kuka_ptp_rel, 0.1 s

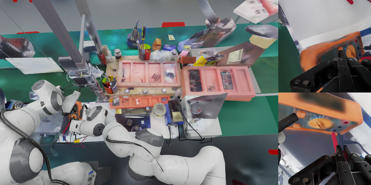R joints -101 -60 151 -79 -66 205 23, 305 430 76, 22 72 -65, -71 -34 -62, 8. L joints 17 -3 -6 -149 -12 138 -50, 395 409 113, -11 -15 -98, -93 36 5, 0. Camera 75 -38 1141, 40 0 -92, -3 -100 -1

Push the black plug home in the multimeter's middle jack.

R: PTP_REL {A1 0.01, A2 0.04, A3 -0.07, A4 -0.10, A5 0.07, A6 0.08, A7 -0.06}
R: GRIP(0.0)
